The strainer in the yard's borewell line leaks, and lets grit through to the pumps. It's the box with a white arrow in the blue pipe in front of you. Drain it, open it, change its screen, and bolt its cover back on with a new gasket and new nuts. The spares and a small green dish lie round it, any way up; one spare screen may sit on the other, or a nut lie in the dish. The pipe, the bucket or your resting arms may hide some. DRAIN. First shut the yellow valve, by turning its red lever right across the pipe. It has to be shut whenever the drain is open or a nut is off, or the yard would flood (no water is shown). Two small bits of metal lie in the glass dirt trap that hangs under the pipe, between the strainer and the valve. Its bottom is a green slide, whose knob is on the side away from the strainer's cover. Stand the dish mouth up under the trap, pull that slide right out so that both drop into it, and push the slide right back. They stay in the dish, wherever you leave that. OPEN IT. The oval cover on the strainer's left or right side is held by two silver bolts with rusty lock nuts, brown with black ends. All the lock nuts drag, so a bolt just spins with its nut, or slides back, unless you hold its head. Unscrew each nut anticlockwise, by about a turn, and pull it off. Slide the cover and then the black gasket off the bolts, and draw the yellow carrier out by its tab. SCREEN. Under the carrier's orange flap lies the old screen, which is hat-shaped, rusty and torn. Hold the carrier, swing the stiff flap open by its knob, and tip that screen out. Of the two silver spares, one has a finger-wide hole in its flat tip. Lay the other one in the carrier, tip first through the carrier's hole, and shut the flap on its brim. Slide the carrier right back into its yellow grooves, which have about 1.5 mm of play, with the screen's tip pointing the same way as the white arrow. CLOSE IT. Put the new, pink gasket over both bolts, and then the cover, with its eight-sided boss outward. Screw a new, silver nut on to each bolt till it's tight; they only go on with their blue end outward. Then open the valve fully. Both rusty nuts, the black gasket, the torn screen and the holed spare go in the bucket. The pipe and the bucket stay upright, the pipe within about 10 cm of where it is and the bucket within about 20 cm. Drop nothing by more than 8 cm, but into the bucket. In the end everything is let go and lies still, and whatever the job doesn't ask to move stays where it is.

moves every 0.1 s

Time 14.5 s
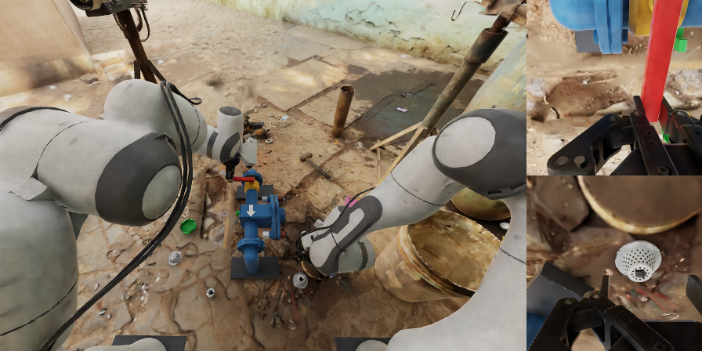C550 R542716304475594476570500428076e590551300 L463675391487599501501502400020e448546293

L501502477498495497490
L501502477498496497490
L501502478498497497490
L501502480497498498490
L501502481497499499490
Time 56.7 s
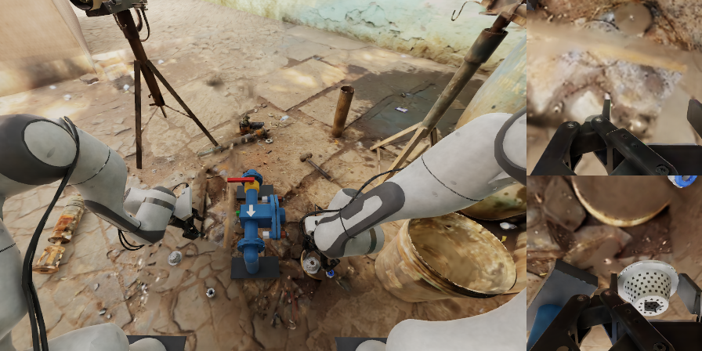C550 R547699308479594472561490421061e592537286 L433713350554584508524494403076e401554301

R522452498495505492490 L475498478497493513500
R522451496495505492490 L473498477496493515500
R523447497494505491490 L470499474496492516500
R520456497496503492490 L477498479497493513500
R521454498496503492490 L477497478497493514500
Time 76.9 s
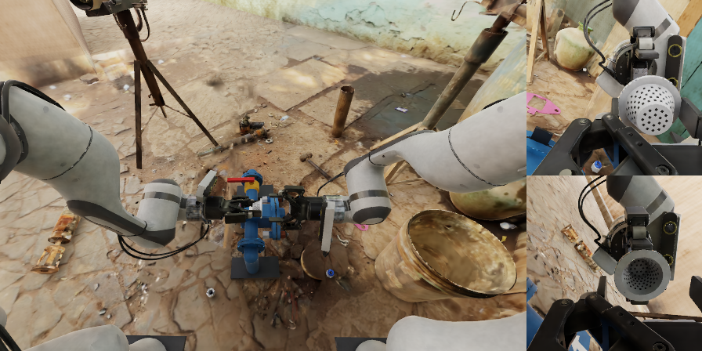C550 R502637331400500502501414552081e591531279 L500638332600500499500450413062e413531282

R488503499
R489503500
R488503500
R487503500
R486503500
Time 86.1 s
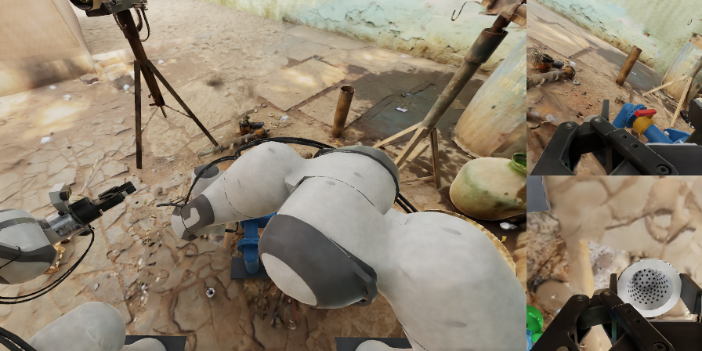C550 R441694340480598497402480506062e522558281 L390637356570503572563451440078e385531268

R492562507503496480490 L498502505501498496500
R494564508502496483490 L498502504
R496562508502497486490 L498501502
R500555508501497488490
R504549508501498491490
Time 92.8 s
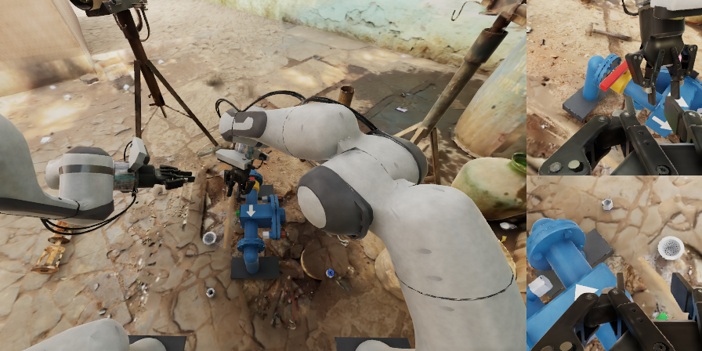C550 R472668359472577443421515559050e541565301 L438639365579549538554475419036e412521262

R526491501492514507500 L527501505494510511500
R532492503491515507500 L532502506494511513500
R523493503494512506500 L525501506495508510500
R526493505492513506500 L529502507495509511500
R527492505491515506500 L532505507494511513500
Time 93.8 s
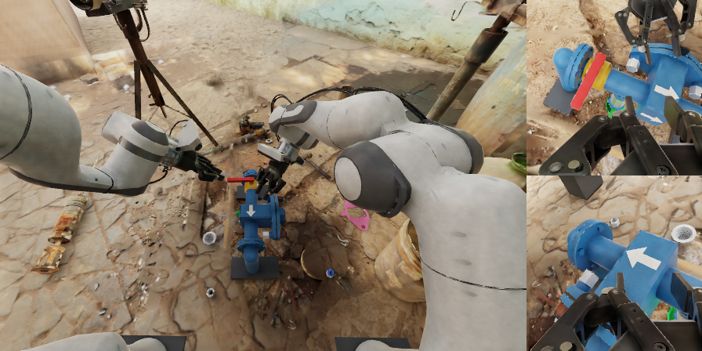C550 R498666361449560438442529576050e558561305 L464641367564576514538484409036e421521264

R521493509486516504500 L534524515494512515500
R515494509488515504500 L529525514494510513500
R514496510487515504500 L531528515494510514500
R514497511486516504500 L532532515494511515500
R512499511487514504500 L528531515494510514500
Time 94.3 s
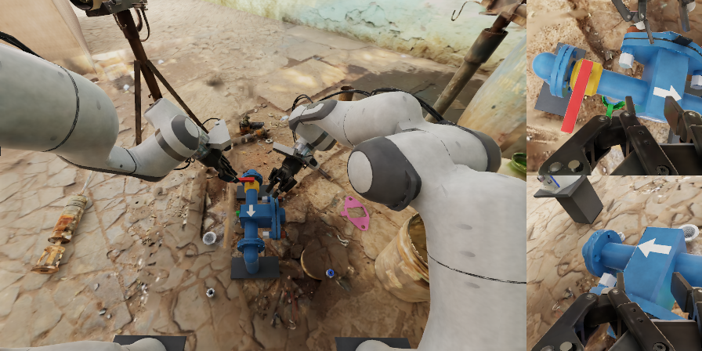C550 R507664361439549438454542578050e565562307 L477647369550587501527486405036e424525272

R512499512486514504500 L529534516494510514500
R513499512485515504500 L527539517494510515500
R510499513487514504500 L522538516494509514500
R511499514486514504500 L523541516494509515500
R512498515486515504500 L523543515493510517500
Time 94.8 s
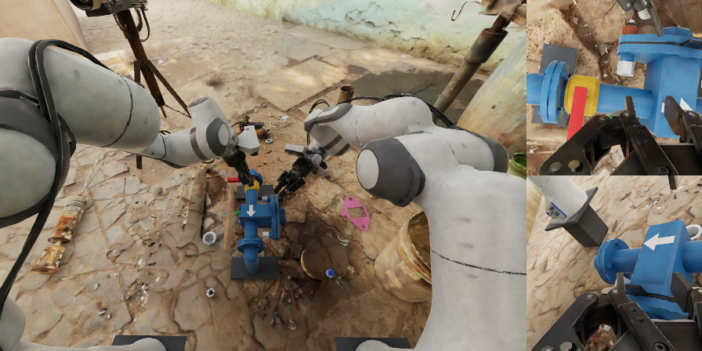C550 R514663361430537439465557575050e570565309 L490656371534594493516487402036e430532283

R511498515487514504500 L520541513493509516500
R512499515486515504500 L521542514493510517500
R513500515485515504500 L521544515493510518500
R511501514487514504500 L517541515493509518500
R514503515485516504500 L508533514494506514500
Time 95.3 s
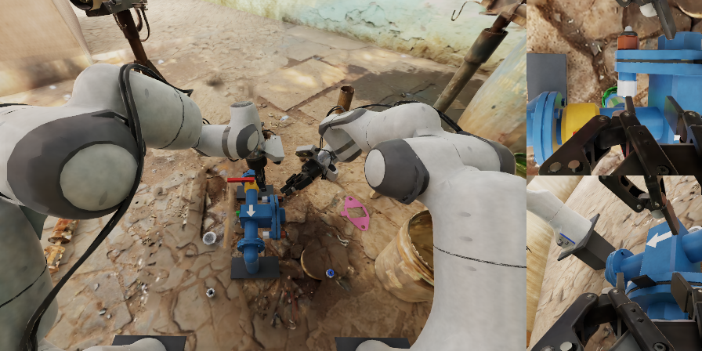C550 R520662362421526444475570567050e576568310 L502667373517597485504484401036e440542292

R516504515483518503500 L498524513496503510500
R518507516481520504500 L488517512497500508500
R519510517480521504500 L483512510497499507500
R519515518480522504500 L482510507497499506500
R518520518480522504500 L484510505497499506500
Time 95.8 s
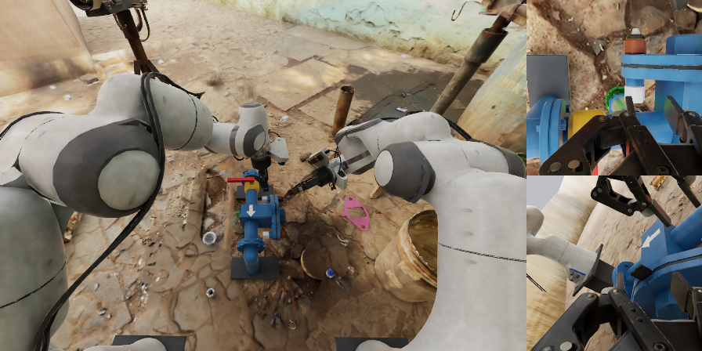C550 R527665364411512457487585551050e583572311 L502670375513598483503482402036e443547296

R515527519480522504500 L489510504498499505500
R513532521481523503500 L494508502498500503500
R511538522482522502500 L498505501
R509540523485521501500 L500502500
R507539523488519500500
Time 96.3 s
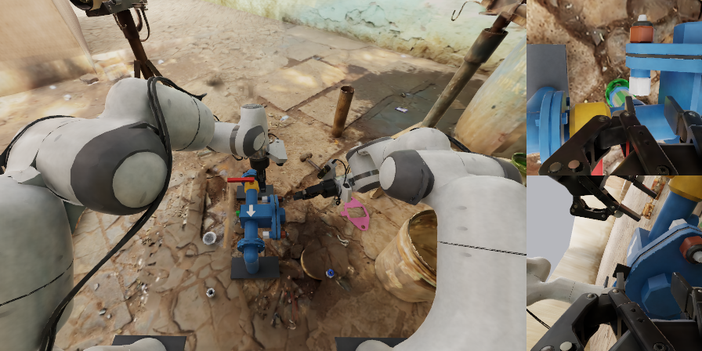C550 R532675367403501476494595530050e589579313 L500673376510598481504480402036e443549298

R504529521493514500500 L500498499
R503525520495513500500 L500498499
R503522521496512499500 L499498499
R503521521496512499500 L499498498
R503520519496511499500 L499498498
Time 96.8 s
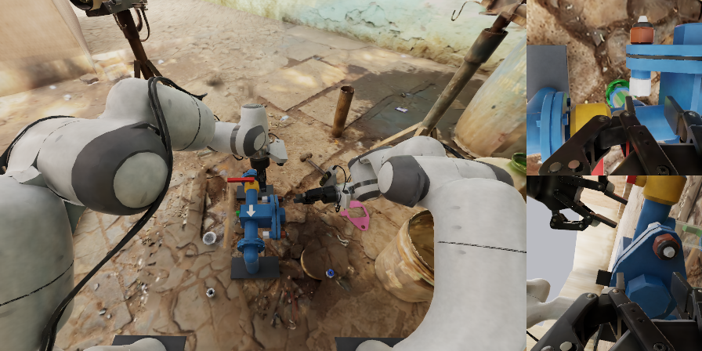C550 R533682369401500485496597522050e590583313 L500673376510598481504480402036e443550298

R504519518497511499500 L499498498
R504518518497510499500 L499498498
R504518518498510500500 L499498498
R503518518498510500500 L499498498
R503516518498510500500 L499499498
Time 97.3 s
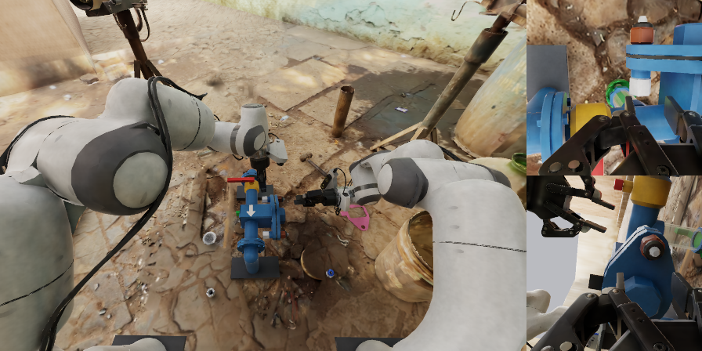C550 R534686370400499490498598517050e591585314 L500672376510598481504480402036e443550297

R502514517483508498500 L499499498
R502511516468507497500 L499500498
R501509516457506497500 L499500498
R501508516452506496500 L499500498
R501509516449506496500
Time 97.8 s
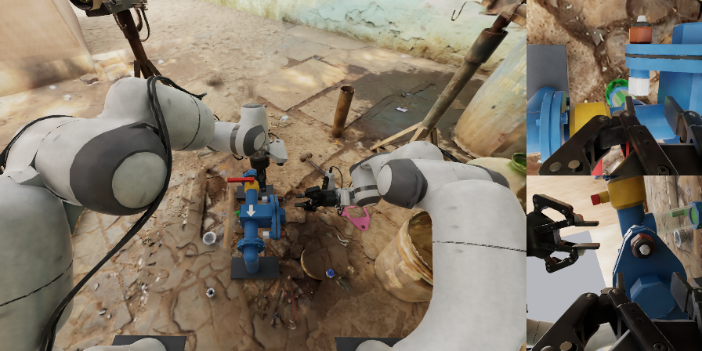C550 R534686370400499492501596470050e591586314 L500672376509598481504480402036e443549297

R501509516448506496500
R501509516464506497500
R501510515481506498500
R501510515493506498500
R501510514498506498500
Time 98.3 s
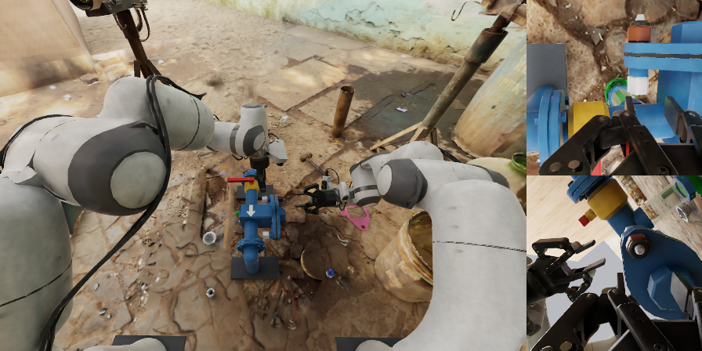C550 R534686370400498492504578437050e591586314 L500672376509598480504480402036e443549297

R501510515500506498500
R501510514501506498500
R501509511501504499500
R500506507
R500504505
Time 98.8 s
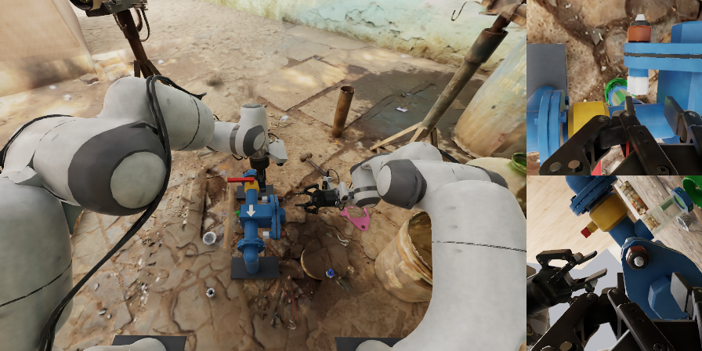C550 R534689373400500497502577436050e591586314 L500672376509598480504480402036e443549297

R500501504
R501500503
R501499502
hold
hold
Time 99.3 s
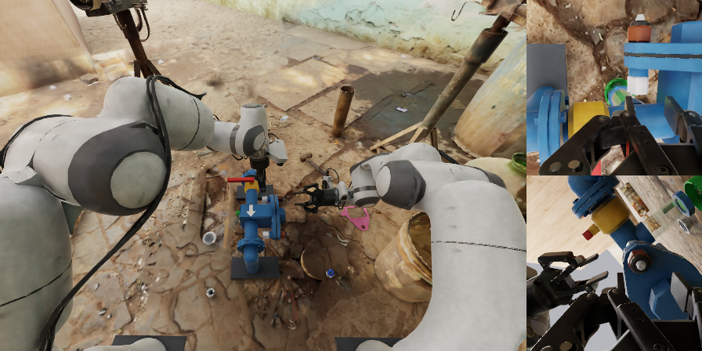C550 R534689374400500497502577437050e591587314 L500672376509598480504480402036e443549297

hold
hold
R500500498
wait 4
R490500498493500500500 L501513498
R480499498485499499500 L502526496
R470500498478499499500 L503534495
R464501498475499498500 L504538495
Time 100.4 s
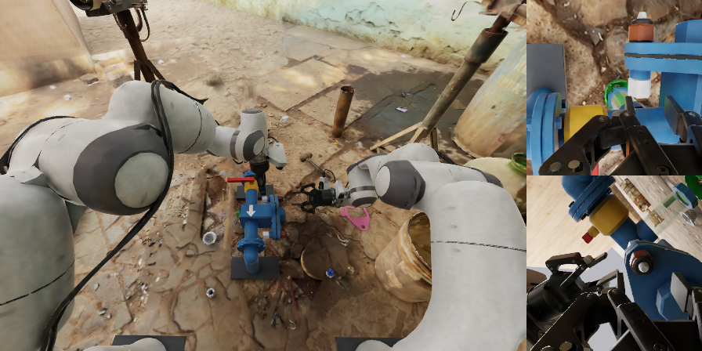C550 R531688374400499496502571430050e591588314 L500676375510598481504481402036e443550298

R464502498480500497500 L505536496
R467502499487501497500 L505532497
R472501499492501498500 L505528497
R478500499494502498500 L505524498
R484499500496502498500e484491501 L504520499
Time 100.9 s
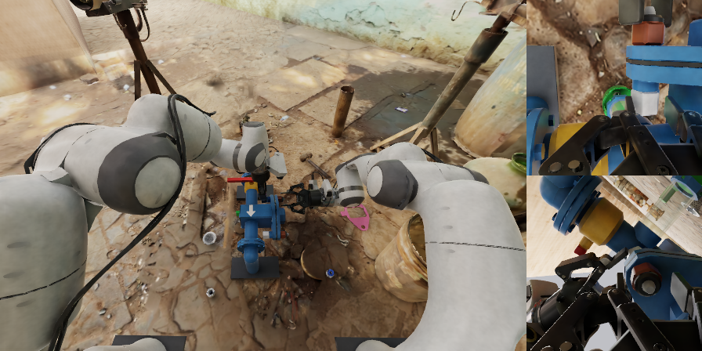C550 R519689373400498494503561421050e586588315 L501687372510598481504480402036e445555300

R490500500496502498500e486491500 L503513500
R495500500497502497500 L503508501
R498500499497501497500 L503505502
R500500499497501497500 L503504502
R501500499497501497500 L503504502
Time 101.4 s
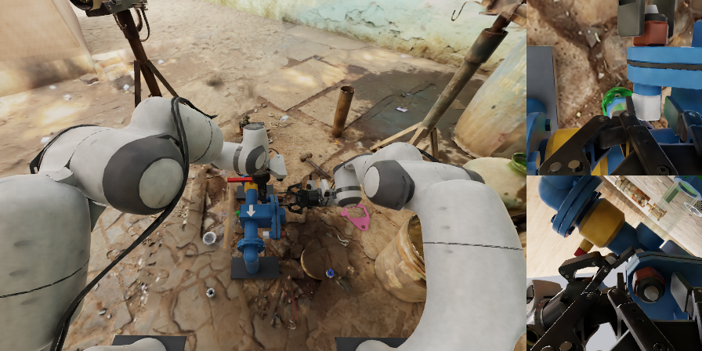C550 R517689373400498495502560420050e584587315 L501689372510598481504480402036e446556301

R500500499497501497500 L503504502
R499499499498501497460 L503504502500501499464
R499497498498500498460 L502503502500501499464
R499496499499500499460 L502502501500500499467
R500497500500500499464 L502502500500500500470
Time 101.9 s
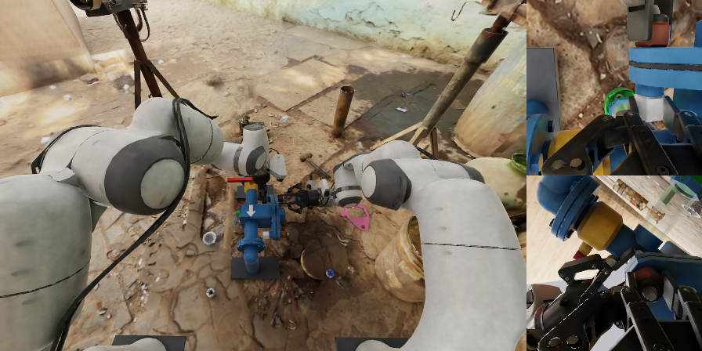C550 R517689373400500496504558419030e582586315 L501690373510598481503481402030e446556301

R500499500500500500470 L502502500500500500470
R500499500500500501470 L502502500500500500470
R500499500500500501470 L502502500
L502502500
L502502500
L502502500
L502502500
R502499500508500501490 L502502500
R504499500516500501490 L502502500
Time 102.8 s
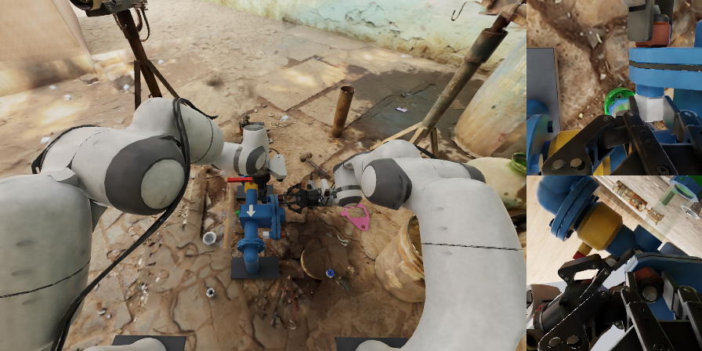C550 R517689373400501496504560420030e582585315 L501690373510598481503481402030e446556301

R504499500535500502490 L502502500
R504499500551500503490 L502502500
R504499500561500503490 L502502500
R504499499566499503490 L502502500
R504499499568499503490 L502502500
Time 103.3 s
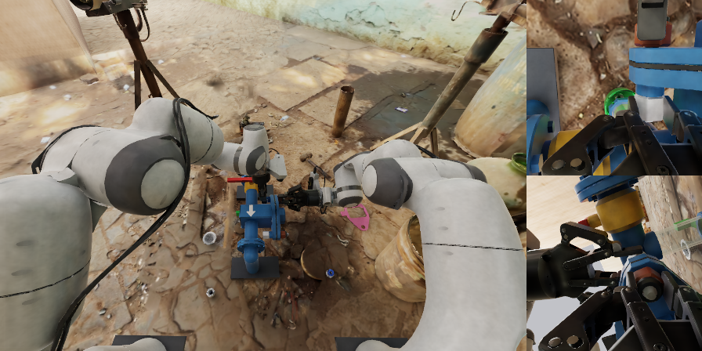C550 R517689373400501497502596473030e582585315 L501690373510598481503481402030e446556301

R504500499569499503490 L502502500
R503500499569499503490 L502502500
R503500499570499503490 L502502500
R503501499570498502490e516503499 L502502500
R502501499569498502490e517503499 L502502500
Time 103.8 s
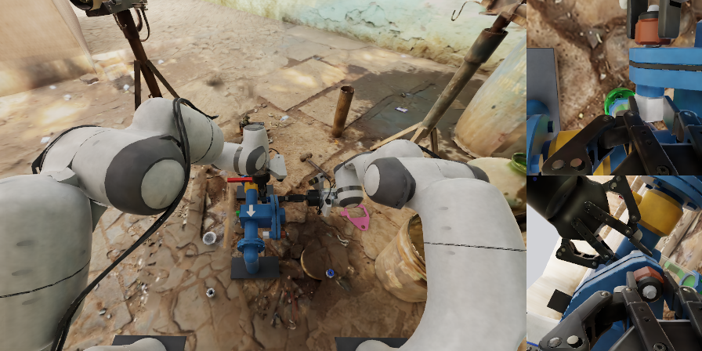C550 R517688373400500497498582557030e584585315 L501690373510598481503481402030e446556301

R502502499569499502490 L502502500
R502502499569499502490 L502502500
R502502500569499502490 L502502500
R501503500569499502490 L502502500
R503503500557499501490 L502502500
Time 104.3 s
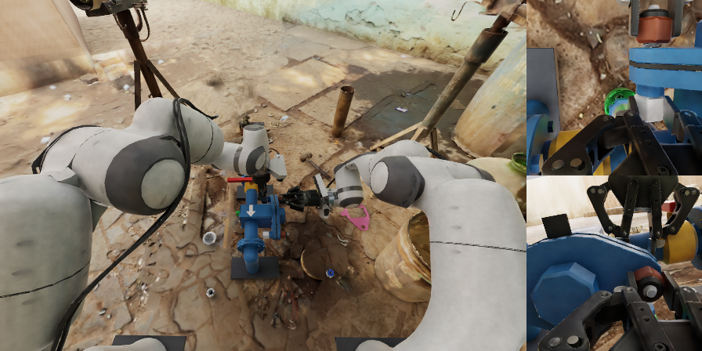C550 R518688373400500497497510599030e587585314 L501690373510598481503481402030e446556301

R506503501545499501490 L502502500
R505503501550499501490 L502502500
R505503501559499502490 L502502500
R505503501567499502490 L502502500
R505502502570499502490 L502502500
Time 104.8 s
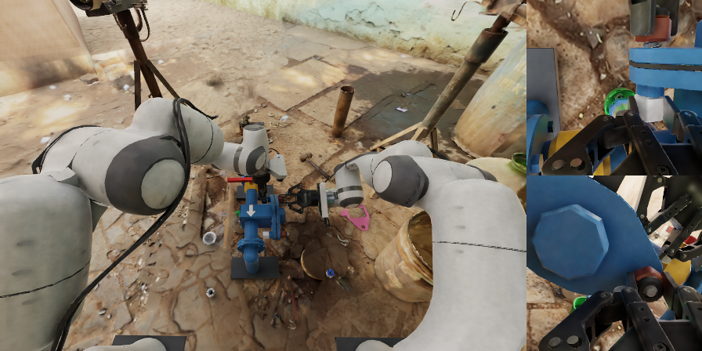C550 R518688373400501496497442582030e588585314 L501690373510598481503481402030e446556301

R504502502572499503490 L502502500
R504502502573499503490e519507497 L502502500
R504502502573499503490e520507497 L502502500
R504502503573500504490 L502502500
R503502503573500504490 L502502500
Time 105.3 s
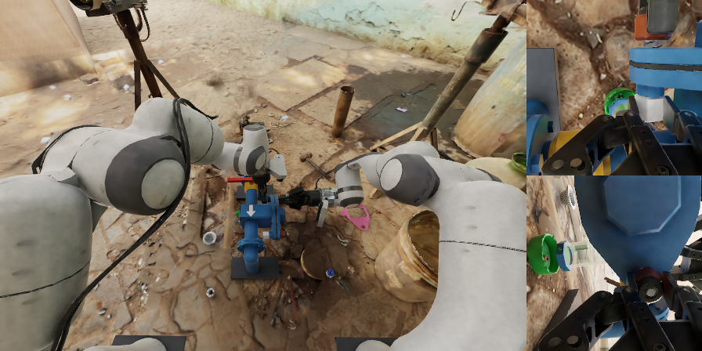C550 R518688372400501496498400504030e592585313 L501690373510598481503481402030e446556301

R503501503573500504490 L502502500
R503501503574499504490 L502502500
R502501503574499503490 L502502500
R502500503574499504490 L502502500
R502500503574499504490 L502502500
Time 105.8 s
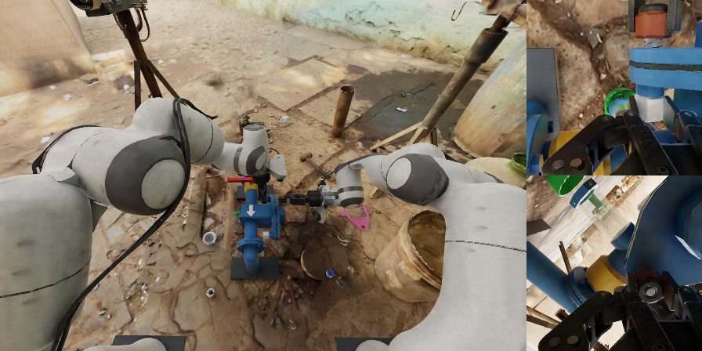C550 R519689373400502497501437422030e595586313 L501690373510598481503481402030e446556301

R502500502574499504490 L502502500
R501499502574499504490 L502502500
R504499502553499504490e524511494 L502502500
R506499502532499503490e524511494 L502502500
R508499501517499503490 L502502500
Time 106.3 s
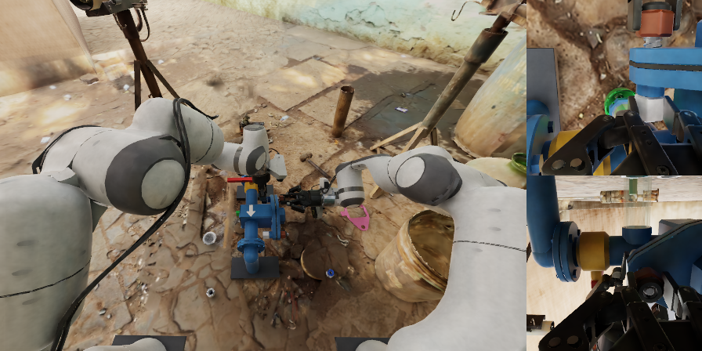C550 R519689373400502497503499400030e599586312 L501690373510598481503481402030e446556301

R511499502510500502490 L502502500
R511499501507500502490 L502502500
R511499501505499502490e515508496 L502502500
R510499501504499502490 L502501500
R509500502504499502490 L502501500
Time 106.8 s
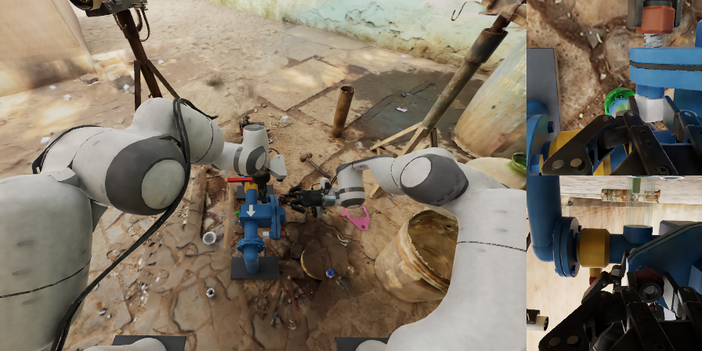C550 R519689373400502497503503400030e602587311 L501690373510598481503481402030e446556301

R508500501503500502490 L502501500
R508500501503499502490 L502501500
R508500501503500501490 L502501500
R506501501 L502501500
R501502501 L502501500
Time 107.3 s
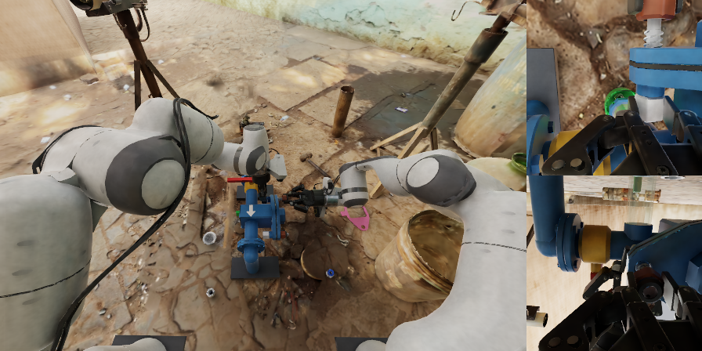C550 R522688373400501497503505400030e605588310 L501690373510598481503481402030e446556301

R498502500 L502501500
R496502500 L502501500
R497502501 L502501500
R499502501 L502501500
R500502501 L502501500
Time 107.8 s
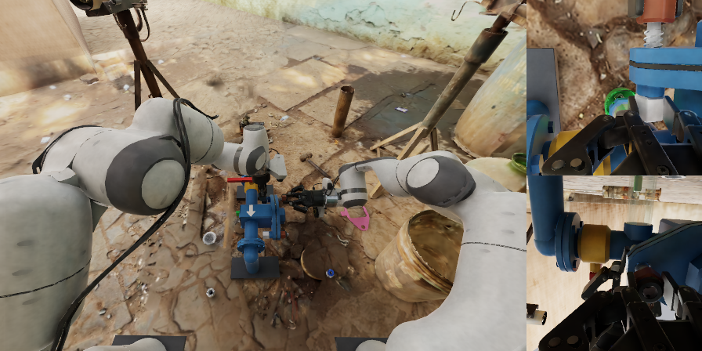C550 R521688373400500497503506400030e605589310 L501690373510598481503481402030e446556301

L502501500
L502501500
L502501500
L502501500
L502501500
L502501500
L502501500
L502501500
L502501500
L502501500
L502501500
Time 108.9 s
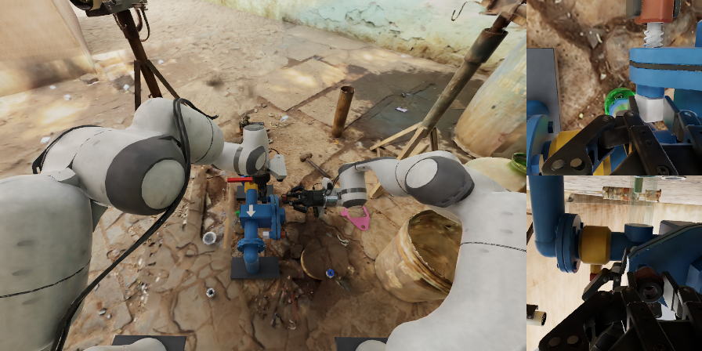C550 R521689373400500497503506400030e605589310 L501690373510598481503481402030e446556301

L502501500
L502501500
L502501500
R505499500 L502501500499499500514
R511499501 L502501500499499500507
R516499501 L501494501500500500507
R520499501e516504494 L498486503
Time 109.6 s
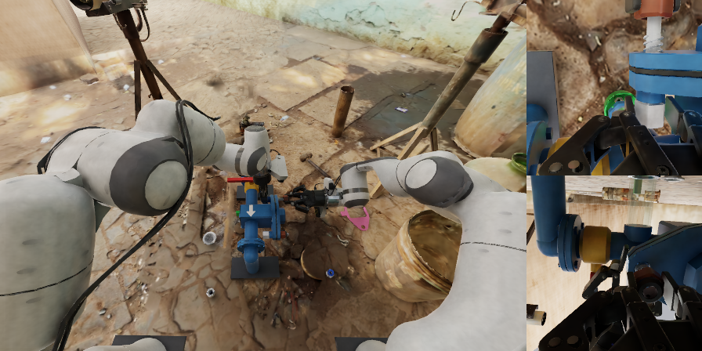C550 R523689373400501497503506400030e605589310 L502691372510598481503481402036e447557302

R515498500e518505493 L495476505
R510496501 L492469506
R504496503 L489465503
R500497503 L488461504
R505485499491503499490 L485449503
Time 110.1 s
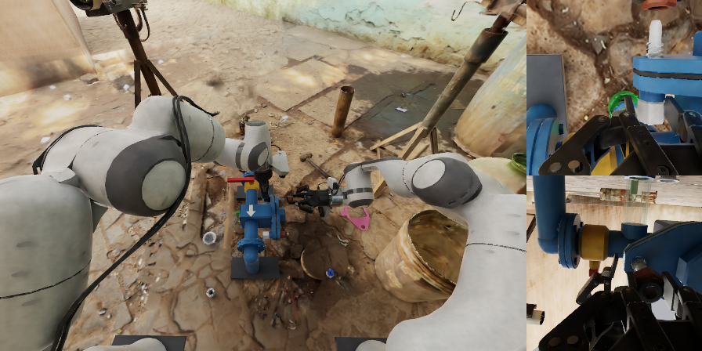C550 R527689373400501496505506400030e608588308 L503685375510598482503482402036e446555300

R512473495484506497490e521467484 L483440501
R520463490478507494490e521447478 L484432483502499503500
R525454485475508491490 L486428467504500504500
R525455481477507490490 L488437451505500505500
R520458481478506489490 L487447441506499506500
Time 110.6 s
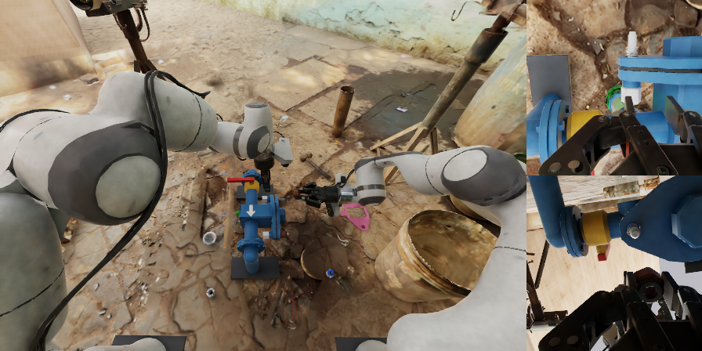C550 R533678372400502501499483402030e614579304 L504668374510598486502485401036e445545293

R515462482480507490490 L485457439506499507500
R513466483480507490490 L482472440508499507500
R513468484481508490490 L480483441509499507500
R515469485481508491490 L479490442509499507500
R517468486481509491490 L479500444509499507500
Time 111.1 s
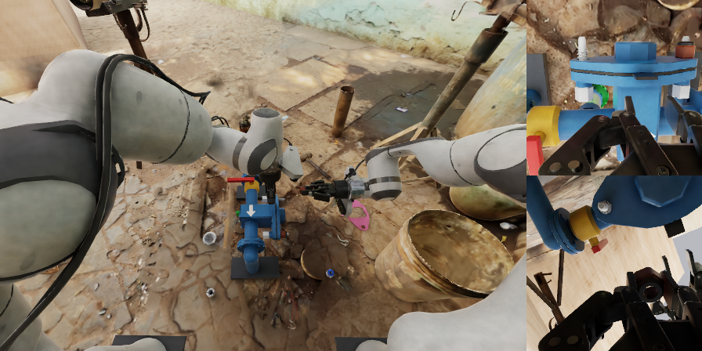C550 R538666368401511503493460409030e613561297 L507660354506599491503491400036e444532278

R519468486481509491490 L480508448510499507500
R519469486482509491490 L481514451510499506500
R519469486482509491490 L481520455509500506500
R519469487482509491490 L482523459509500506500
R518468487482509491490 L482525462509500505500
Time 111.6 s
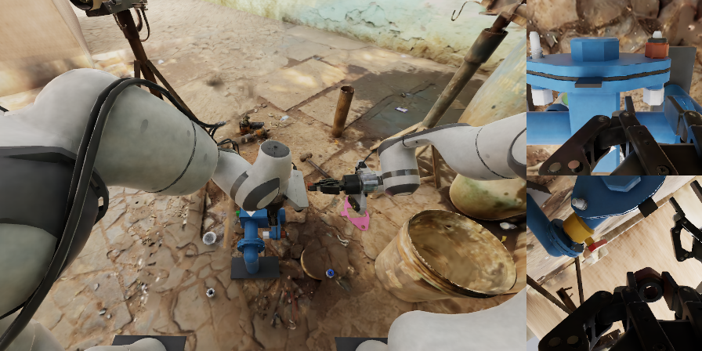C550 R544654364402520505484439422030e608546288 L507670337499600501503501400036e446529272

R521463486479510490490 L483514473507499504500
R523459484477510490490 L484505484505499503500
R519468486483508492490 L485497494504499502500
R521467483482508492490 L486493499504500501500
R523467479479508492490 L486493499503500501500
